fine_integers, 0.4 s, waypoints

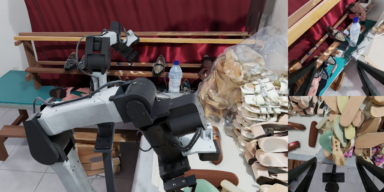R 269 -268 305, 45 2 -89, 0 -100 -3, 98. L 127 642 253, 51 61 -61, 60 -76 -25, 97. Camera 159 -651 763, 2 85 -52, 100 -3 0
26933,-26817,30470,-30311,67,-7233,9820,12664,64172,25292,-23546,-6672,-9912,9718

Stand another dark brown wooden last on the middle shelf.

26928,-26811,30473,-30310,63,-7231,9820,25641,58183,25149,-26008,15,-9167,9820
